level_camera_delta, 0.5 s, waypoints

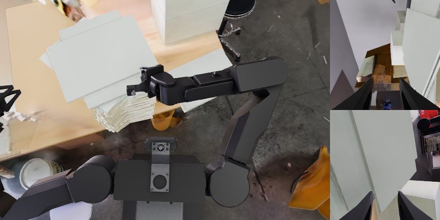R -78 711 360, -54 54 64, -5 -78 62, 31. L -487 658 271, 85 0 53, 0 100 0, 34. Camera 1223, 0 95 30, 100 0 0

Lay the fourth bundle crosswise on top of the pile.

R632538536480535519501 L500500500500500500501
